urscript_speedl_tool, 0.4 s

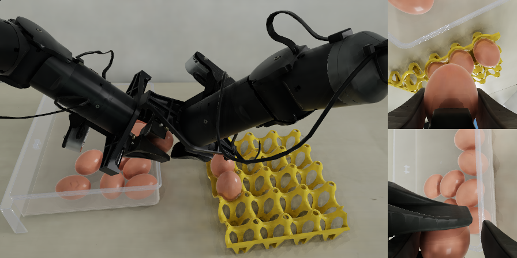R -46 328 347, -65 68 33, 74 67 7, 55. L -45 327 345, 69 72 9, 18 -29 94, 42. Camera 457, 0 66 75, 100 -1 0

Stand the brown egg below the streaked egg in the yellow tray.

speedl(in_tool([-0.002, 0.001, 0.000, 0.00, 0.00, 0.00]), a=5) # right
rq_move(161) # right
speedl(in_tool([0.006, 0.002, 0.000, -0.01, 0.02, 0.01]), a=5) # left
rq_move(163) # left
